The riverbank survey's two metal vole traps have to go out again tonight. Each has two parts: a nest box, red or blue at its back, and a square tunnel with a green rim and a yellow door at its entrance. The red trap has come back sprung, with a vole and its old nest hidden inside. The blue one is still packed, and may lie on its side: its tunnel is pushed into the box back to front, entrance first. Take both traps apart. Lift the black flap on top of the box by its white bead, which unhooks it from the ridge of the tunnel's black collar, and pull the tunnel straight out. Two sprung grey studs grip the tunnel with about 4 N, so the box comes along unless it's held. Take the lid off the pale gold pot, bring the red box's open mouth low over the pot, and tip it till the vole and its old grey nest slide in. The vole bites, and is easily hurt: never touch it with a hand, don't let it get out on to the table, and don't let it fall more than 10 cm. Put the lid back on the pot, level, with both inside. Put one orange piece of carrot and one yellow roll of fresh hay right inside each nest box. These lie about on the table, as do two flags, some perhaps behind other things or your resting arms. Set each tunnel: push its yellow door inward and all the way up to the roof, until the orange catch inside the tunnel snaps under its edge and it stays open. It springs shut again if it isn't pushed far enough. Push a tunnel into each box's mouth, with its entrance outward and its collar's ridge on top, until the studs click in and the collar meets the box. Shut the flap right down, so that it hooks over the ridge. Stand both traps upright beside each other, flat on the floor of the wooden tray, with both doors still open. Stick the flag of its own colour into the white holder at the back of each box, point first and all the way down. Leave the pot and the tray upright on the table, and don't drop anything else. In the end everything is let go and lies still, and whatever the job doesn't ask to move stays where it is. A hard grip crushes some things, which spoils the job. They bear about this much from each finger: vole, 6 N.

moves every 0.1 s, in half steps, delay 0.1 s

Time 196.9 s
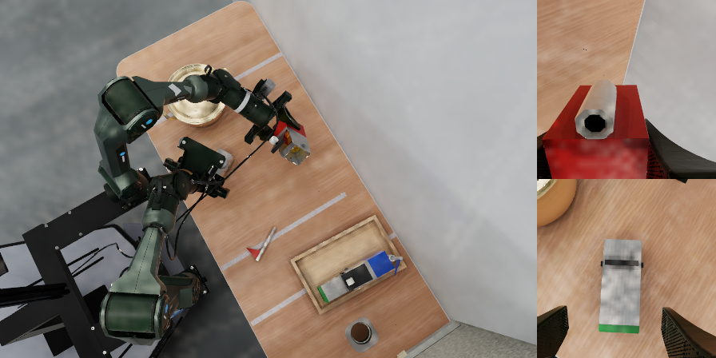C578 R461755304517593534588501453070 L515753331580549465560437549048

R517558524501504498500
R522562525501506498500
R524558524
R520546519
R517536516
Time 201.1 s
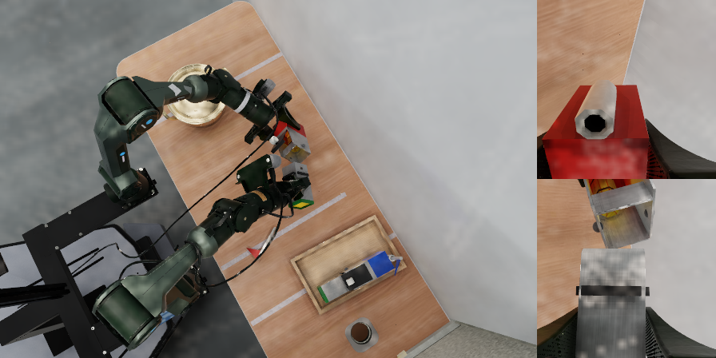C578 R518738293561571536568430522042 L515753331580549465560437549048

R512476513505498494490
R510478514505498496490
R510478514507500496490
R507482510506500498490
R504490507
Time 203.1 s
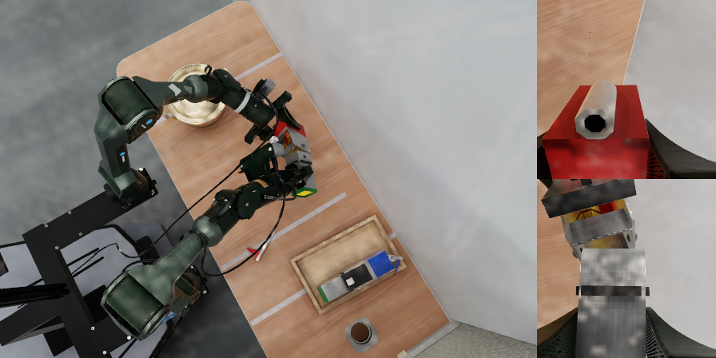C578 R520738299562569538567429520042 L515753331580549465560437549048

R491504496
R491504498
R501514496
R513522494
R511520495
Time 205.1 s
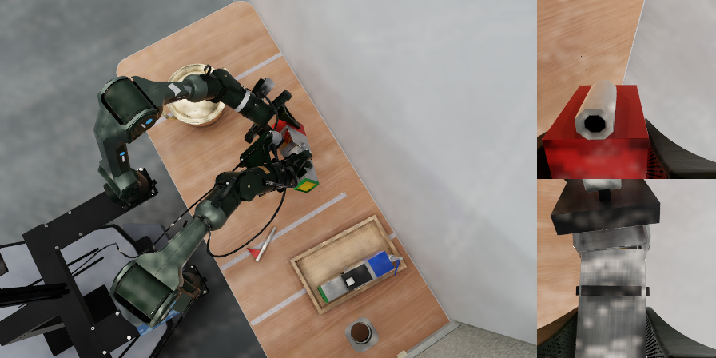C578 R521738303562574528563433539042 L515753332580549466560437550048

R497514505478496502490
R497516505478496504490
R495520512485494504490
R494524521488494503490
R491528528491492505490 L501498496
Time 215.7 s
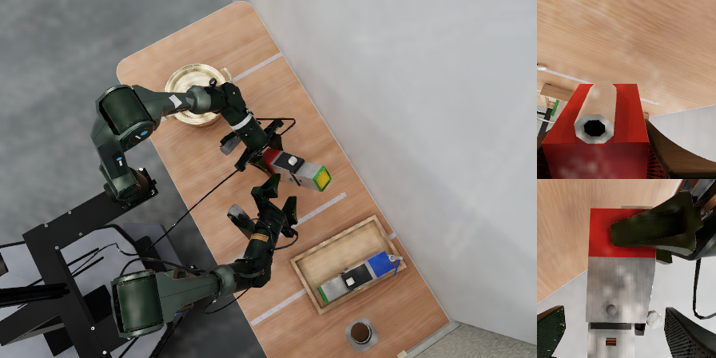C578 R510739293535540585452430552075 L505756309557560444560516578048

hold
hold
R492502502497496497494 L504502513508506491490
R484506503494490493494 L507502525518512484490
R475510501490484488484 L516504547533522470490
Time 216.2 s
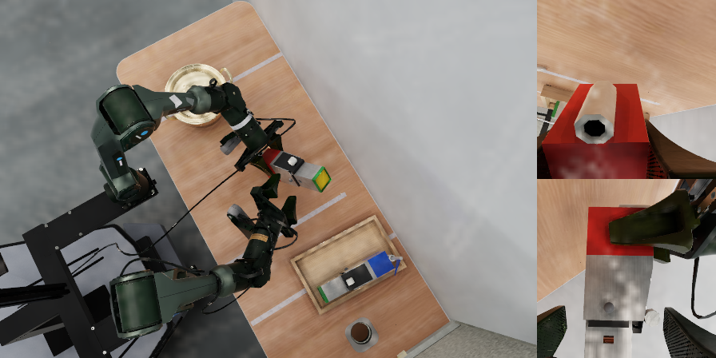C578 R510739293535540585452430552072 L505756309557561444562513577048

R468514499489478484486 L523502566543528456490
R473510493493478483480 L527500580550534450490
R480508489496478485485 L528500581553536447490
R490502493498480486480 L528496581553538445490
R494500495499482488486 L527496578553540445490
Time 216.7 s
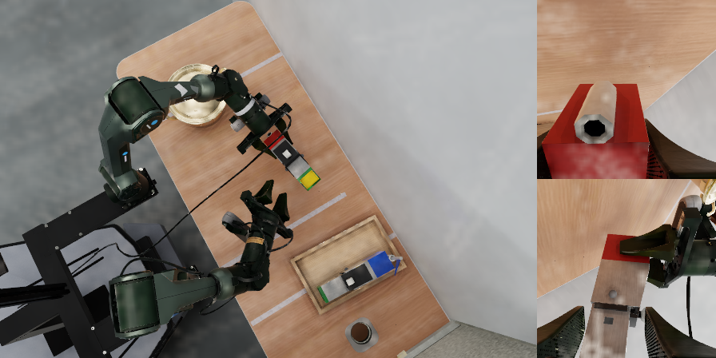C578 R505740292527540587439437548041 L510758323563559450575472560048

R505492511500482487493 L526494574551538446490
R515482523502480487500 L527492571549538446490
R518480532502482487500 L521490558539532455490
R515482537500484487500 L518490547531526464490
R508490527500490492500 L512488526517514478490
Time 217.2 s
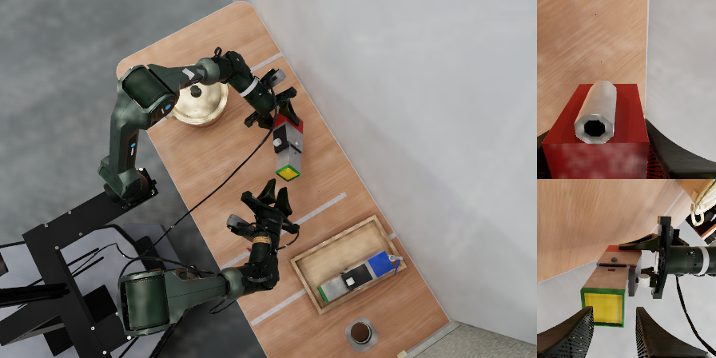C578 R506737295520538590430441540031 L515760338569554452569432523048

R504496515499494496500 L507488510507508488490
R504502507 L504488501500502494490
R506502505 L504488499
R506502505 L504488499
R506502505 L502488499
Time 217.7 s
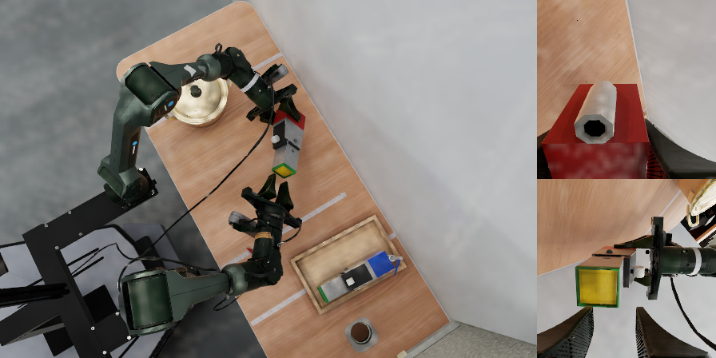C578 R506736297518537591427442538031 L516759341570552452566427516048

R504502505 L502490499
R502502501 L502492499
L501494502
L501496502
hold
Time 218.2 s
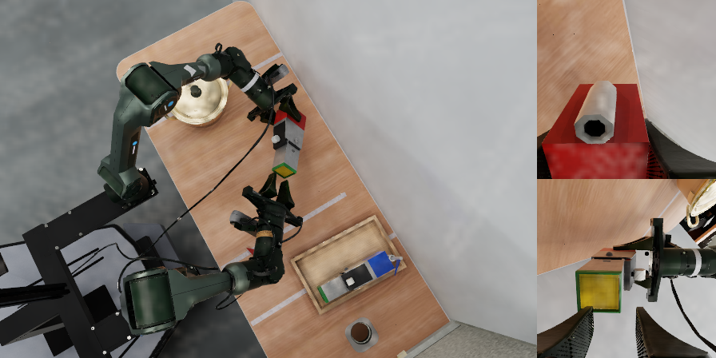C578 R506736298517537591427443537031 L516759340571551451565426517048

hold
R507514523
R510528549499498502500
R512528557
R515520552
R513514546
R513514544
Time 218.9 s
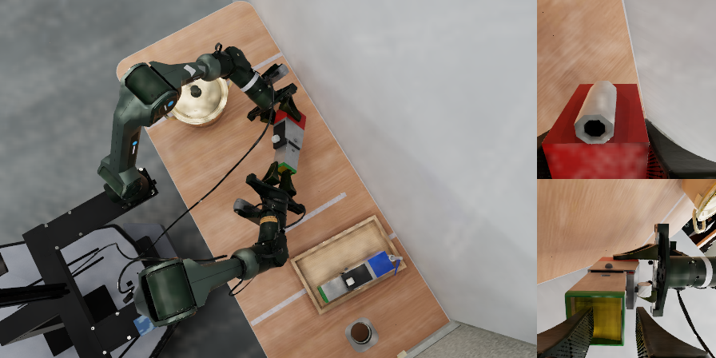C578 R507742306514539591427442537031 L516759340571551451565426517048

R508508529
R506500515
R504496505
R503496503
R499492504503502497479
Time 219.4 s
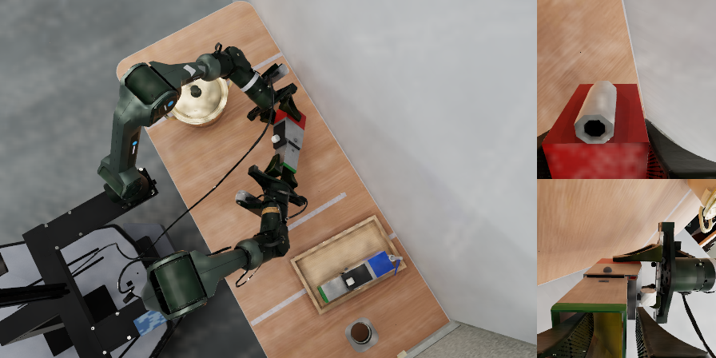C578 R508744311515539591427442537031 L516758340571551451565426517048

R495490506503502497479
R495490504501502498481
R496494499500502500490
R499498496
R499498496
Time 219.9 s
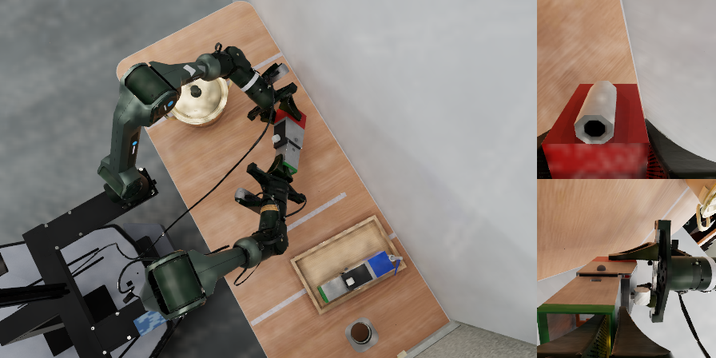C578 R508743312515538591427443536005 L516758341571551451565426517048

R499498496
R499498496
R501500496
R501500498500500500520
R499500498500500500520
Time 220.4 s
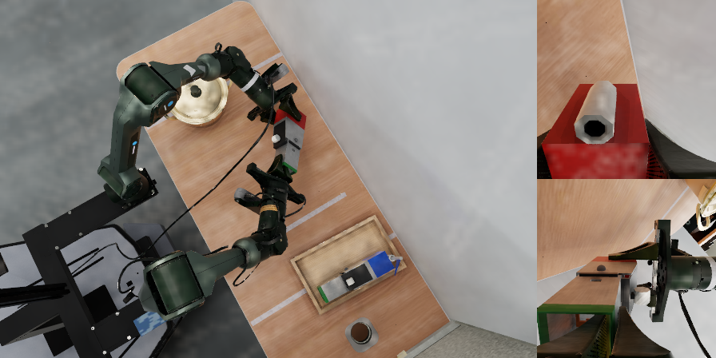C578 R508742312516539591427443537007 L516758340571550451565426517048

R498500499500500500514
hold
hold
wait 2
R497494484
R497488468
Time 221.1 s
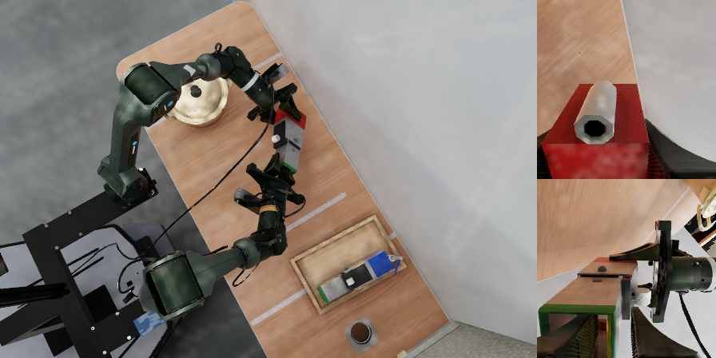C578 R508743311516539591427443537023 L516758340571550451565426517048

R495482454
R490482451
R488482445
R488480439
R490486457
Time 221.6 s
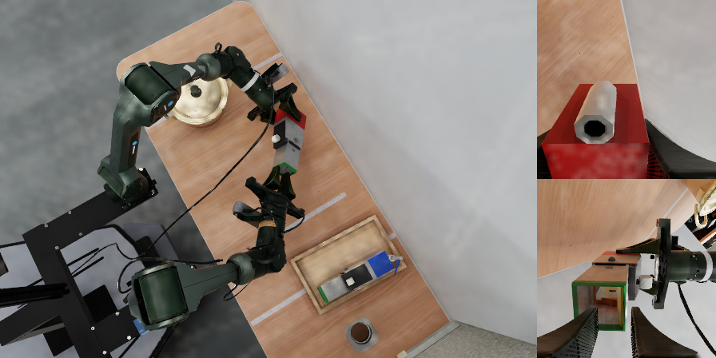C578 R508739301518538591427443538023 L516758340571550451565426517048

R490494480
R492500494
R495500497
R496500499
R496500499
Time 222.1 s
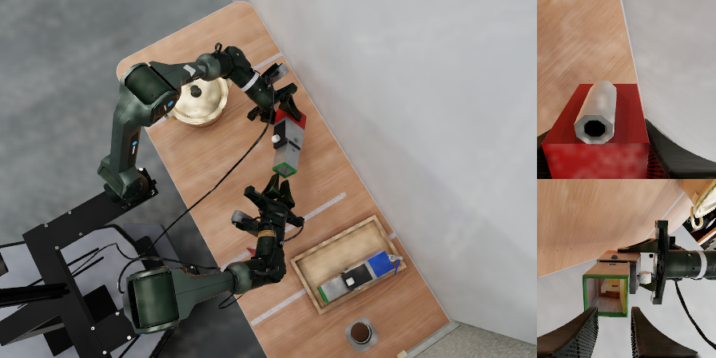C578 R507738298517538591427443538023 L516758340571550451565426517048

hold
hold
hold
hold
hold
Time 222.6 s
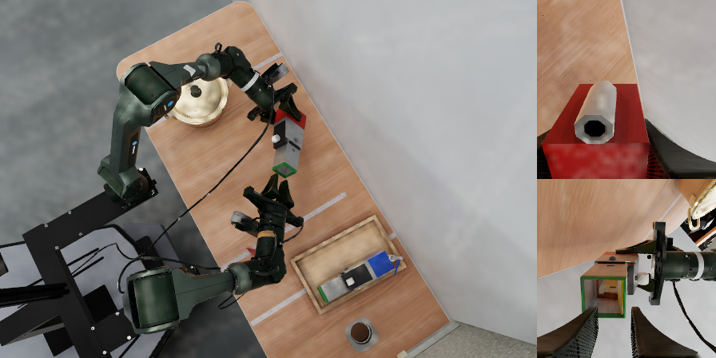C578 R507737298516538591427443537023 L516758340571551451565426517048

R496504495500510506500 L502498491
R492506488498522513500 L505496480501498502490
R493512475498544521510 L507494458499496504490
R500514465498560528510 L511494436495494506490
R511512453500574527513 L515492423494492508490
R523506443500580523509 L518488418494490508490
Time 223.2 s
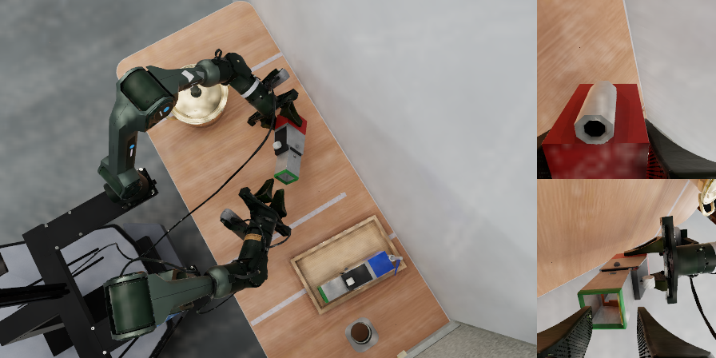C578 R504739293532542585445436553035 L517757335571553453566427517048

R536494431503582518513 L520486417496490507490
R544484423504584515509 L522486417496488507490
R546474414507584517513 L520486413496488507490
R543468411508584521510 L520488411494486508490
R533468411511580530514 L519488409495486510490
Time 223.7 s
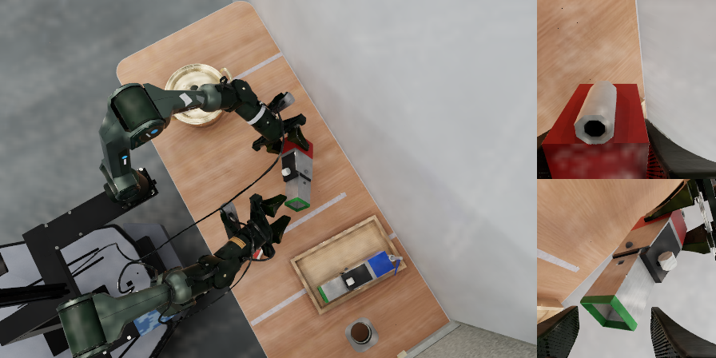C578 R511736278568546557488430571056 L520754318571556457568430520048

R526462417513576536510 L519488407495486510490
R517460428515568546508 L518486405495486512490
R509464439516562554505 L518486403495486512490
R511468453517552560500 L516486406495486512490
R521472456520550561500 L517486408497486511490
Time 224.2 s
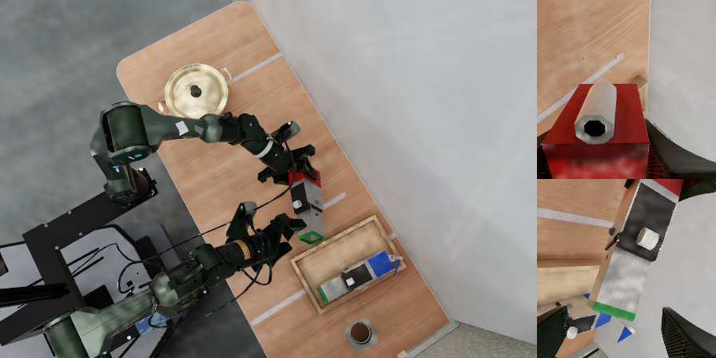C578 R516728263574562524542429556071 L524750298570560462571435527048

R529478463517538551500 L514488427498488509490
R530488468516530541500 L517486445499488504490
R518496482509514524500 L515486473500492500490
R507498496504506513500 L512486492501494498490
R501500502500500506500 L511488501
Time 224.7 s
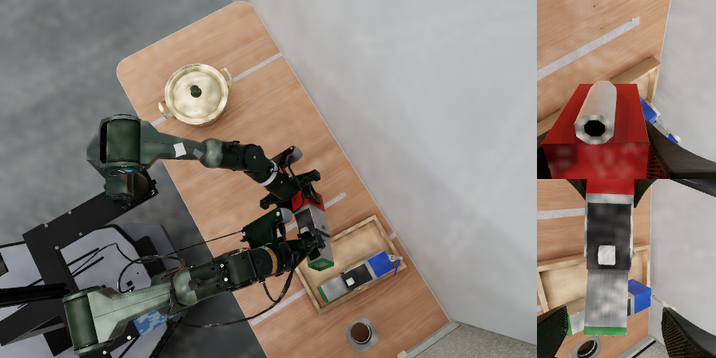C578 R522724255559579515572440535071 L525750284568564464573440532048

L509490504
L509490504
L509490502
L508490500
L504494501
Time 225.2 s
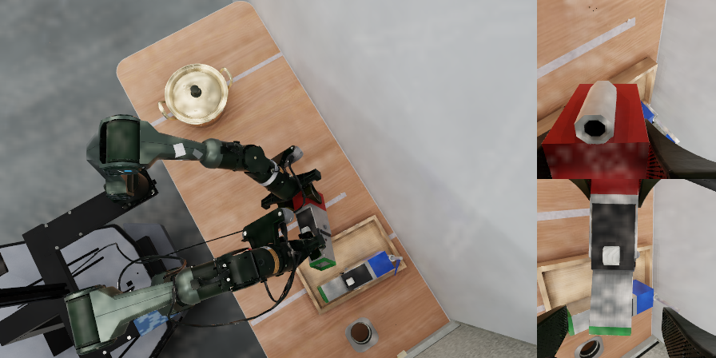C578 R522725255558580514573441535071 L526749285569563466572439532048

hold
hold
hold
R508514506
R517528508504500499500
R530548510
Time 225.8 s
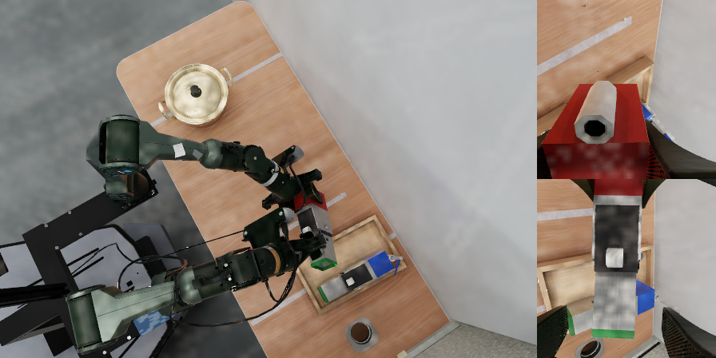C578 R522725255557581514573442535071 L527748285570563466572438532048

R539564512
R538560510
R533550507503502497500
R524534503
R517524501
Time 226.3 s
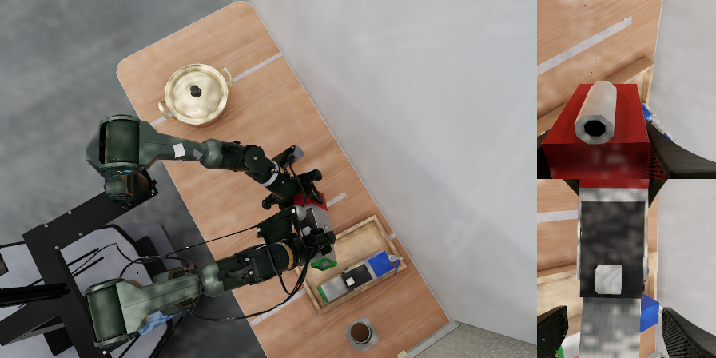C578 R529736258557581516573441534071 L527748285570563466572438532048

R510514499
R503508497
R501506496
R501506496
R501506496
R499506496
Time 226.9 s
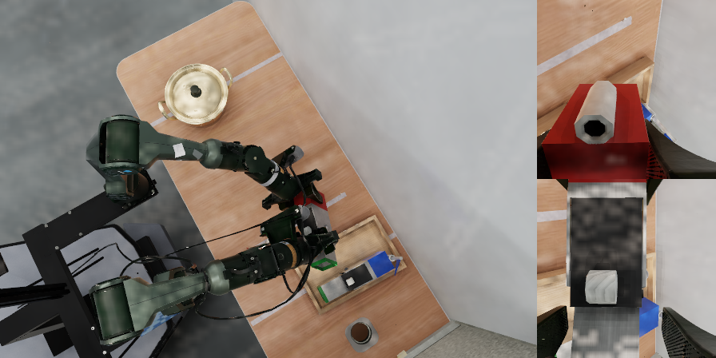C578 R531737259558580517573440533071 L527748285570563466572438532048

R499504496499500498460
R499502498500500500460
R499500498500500500460
R500498500500500500460
R500498500499500498460
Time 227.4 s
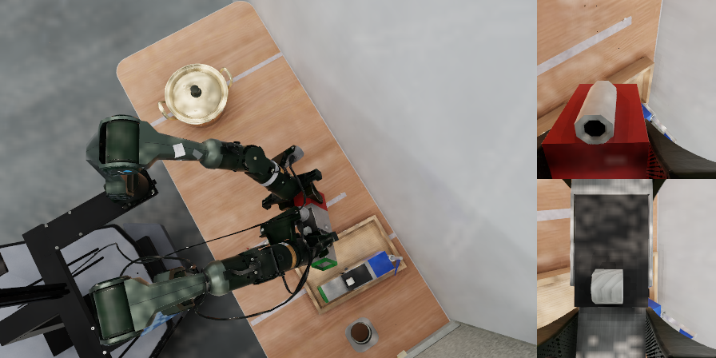C578 R530738258558580516573440533042 L527748285570563466572438532048

R500498500499500498460
hold
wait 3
L500500500501500502522
L500500500501500502522
L502500499500500500518
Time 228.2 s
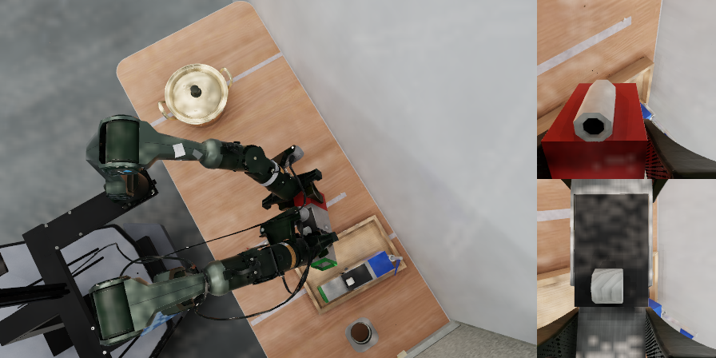C578 R530739258558580516573441533042 L527748285570563466571438533058

R504492501 L498510499
R504492501 L498512499
R505492503 L498512499
R505492503 L498510499
R502494501 L485500504
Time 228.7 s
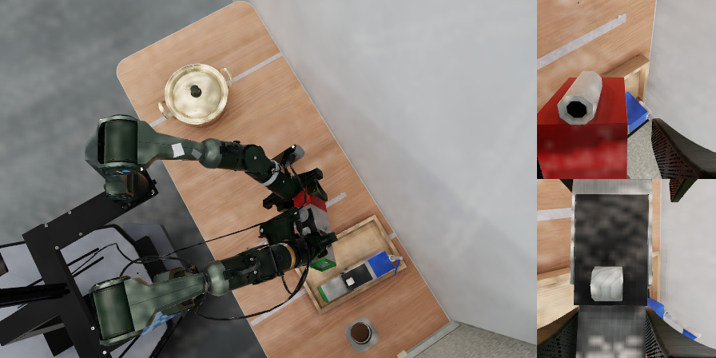C578 R530739258557580516574441533042 L527747285571562466571437533068

R504494501 L474488512
R504492501 L450470521501502504500
R506490500 L431458526504504505500
R512478492502504499490 L413476515514514513493
R519468486502508499490 L402500501525522520493
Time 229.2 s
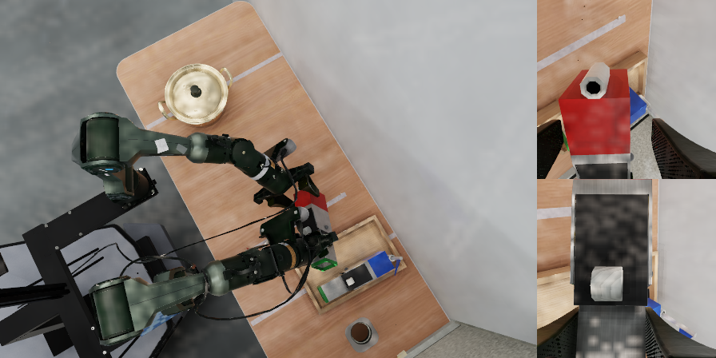C578 R531738258558580516573440534042 L520740287570563466572437530067

R529454477504512499490 L397528482537532529484
R535446471506516498490 L395542468547540532487
R538440466506516500490 L406546448553544532482
R539438468506518500490 L416544439557546531487
R539440468506516500490 L443542431561542530486
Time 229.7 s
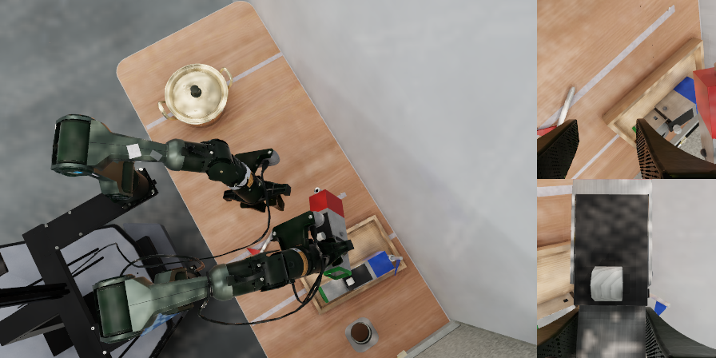C578 R537727253561578512573438528042 L501744281548583470585448493041

R537442469506518500490 L466536427562540528492
R535448469506516500490 L493542425564532527500
R531450472506516500490 L505550426566526527500
R525464478504512501490 L512548442558516521500
R518474482504510501490 L511540459550508513500
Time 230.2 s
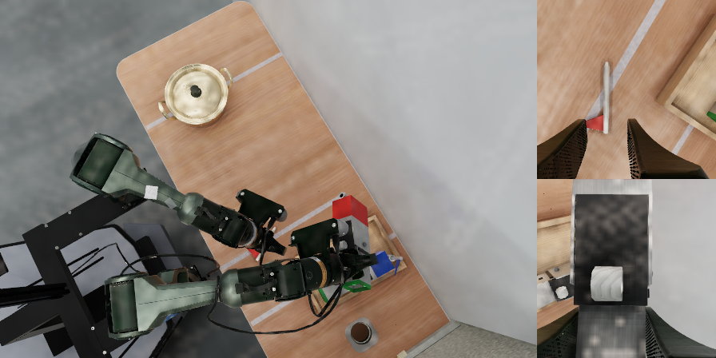C578 R545714248564576508574436520042 L497752263525597498585477452031

R509490489503508503490 L508524483531502506500
R504498493503506503490 L503512497517498501500
R501502496 L502504506509498502500
R501502496 L502502506
R501502496 L501504504
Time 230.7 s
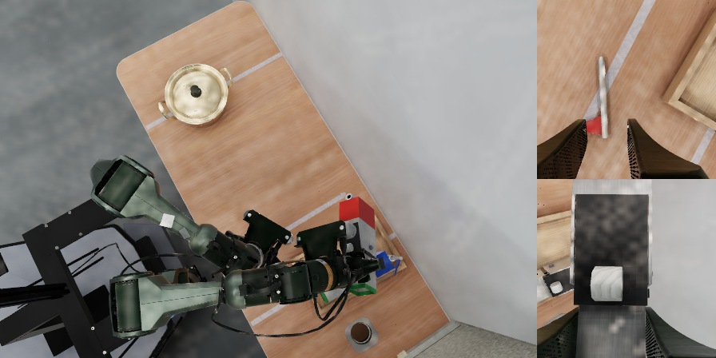C578 R547712246564577508575436517042 L498756258521597513584489446031

R503502495 L501504504
R501502496 L501504504
R501500498
hold
hold
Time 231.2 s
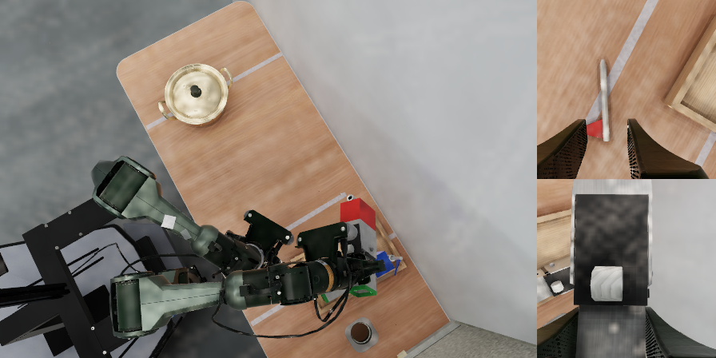C578 R547712246563577507576436516042 L498756259521597515584490446031

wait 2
L501512502501498502500
L502526506503496503500
L506548513506494507500
L507560517507494508500
L509552516504496507500
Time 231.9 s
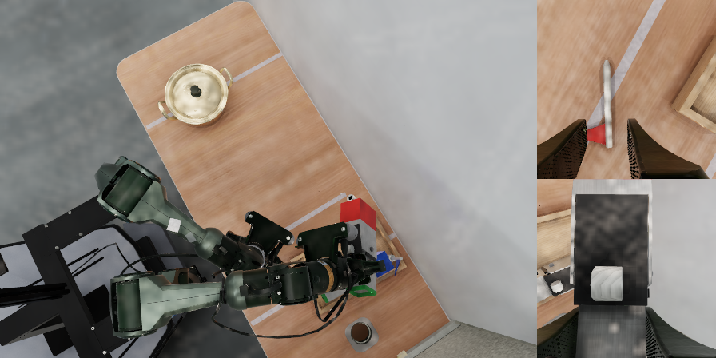C578 R547712246563577507576436515042 L498761260518597518585494448031

L508546514503496503500
L508540514501496502500
L506538515501496502500
L503534516
L502530514
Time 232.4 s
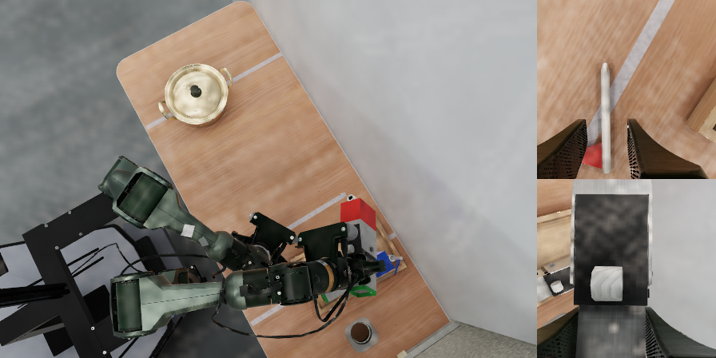C578 R547712246563577507576436515042 L499769261515597520586498449031

L500526515
L501524512501498502500
L501524512
L499518511
L501516510
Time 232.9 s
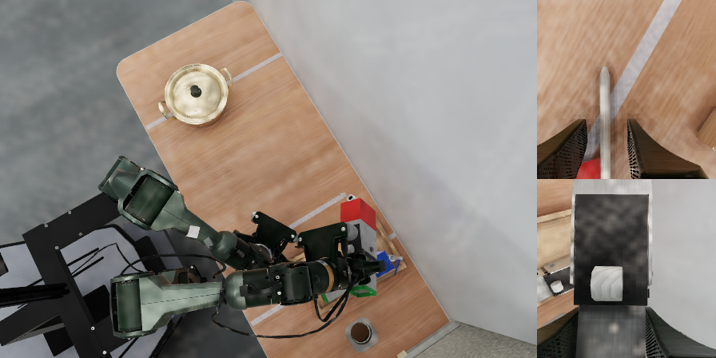C578 R547712246563577507576436515042 L500773262514597521586499449031

L501516510
L499516511
L499512511
L496508509500498500470
L498506509500498500470
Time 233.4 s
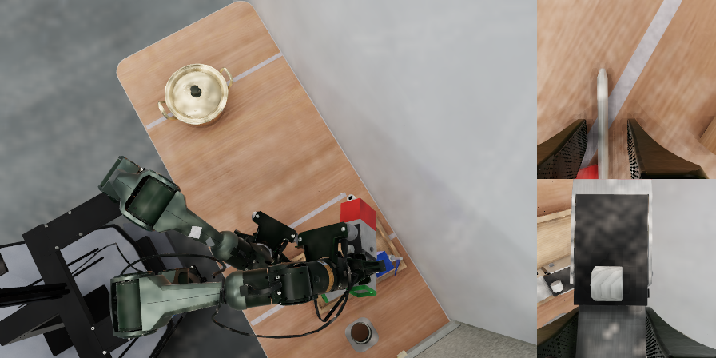C578 R547712246563577507576436515042 L500775263514597521586499449024

L498506509500498500485
L498506507500500500494
L498506507501500502494
L496506507501500502494
L496506507
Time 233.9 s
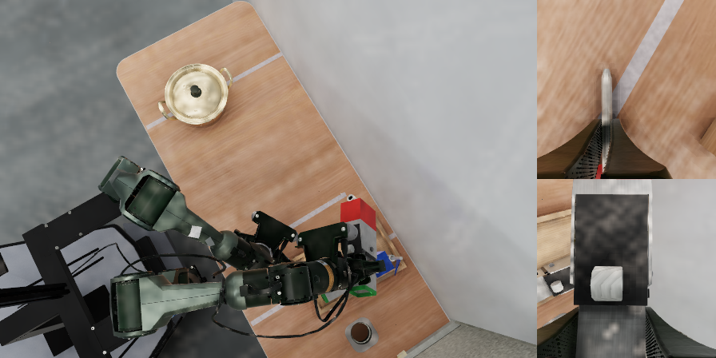C578 R547712246563577507576436515042 L500775263514597521586498449007

L497506505
L497504505
L497504503
L497504503
L497504503
L497504503
L497504503
L496504501
L496504501
L497504503
L497504503
L497504503
L497490503
L497478503
R500498494504504501490 L500456500496496501494
R502496487509510504490 L505434494494494500494
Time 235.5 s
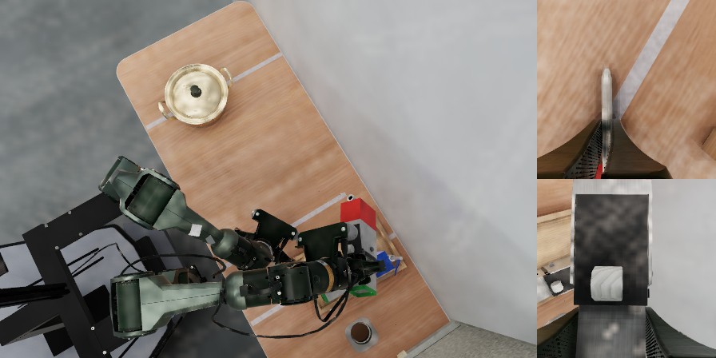C578 R547712246563577507576436515042 L500775264513597521586499450007

R501492466524526510490 L524418483478488496494
R500488450536540515490 L542410471467484493494
R488494437545550520490 L555412467457478489494
R479502433548556523490 L556412465454476491494
R463520438548558528490 L558412464449474490494
